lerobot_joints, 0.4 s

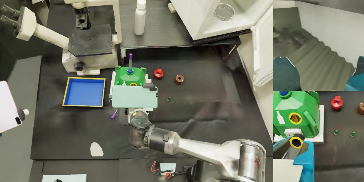R joints 66 85 -63 -47 65 -129, 307 -63 134, 68 -13 -73, -21 -98 -2, 26. L joints 33 69 -67 4 57 -116, 300 473 169, 48 30 -82, -83 -12 -54, 25. Camera -2 10 846, 45 -10 -89, -12 -99 5
{"right_j1.pos": 66.3, "right_j2.pos": 84.7, "right_j3.pos": -62.7, "right_j4.pos": -47.2, "right_j5.pos": 65.3, "right_j6.pos": -128.6, "right_grip.pos": 20, "left_j1.pos": 32.5, "left_j2.pos": 68.7, "left_j3.pos": -67.5, "left_j4.pos": 3.6, "left_j5.pos": 57.5, "left_j6.pos": -116.3, "left_grip.pos": 19}

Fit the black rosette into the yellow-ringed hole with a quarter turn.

{"right_j1.pos": 68.2, "right_j2.pos": 88.2, "right_j3.pos": -61.6, "right_j4.pos": -59.5, "right_j5.pos": 64.5, "right_j6.pos": -120.7, "right_grip.pos": 15, "left_j1.pos": 32.5, "left_j2.pos": 68.7, "left_j3.pos": -67.5, "left_j4.pos": 3.6, "left_j5.pos": 57.5, "left_j6.pos": -116.3, "left_grip.pos": 19}
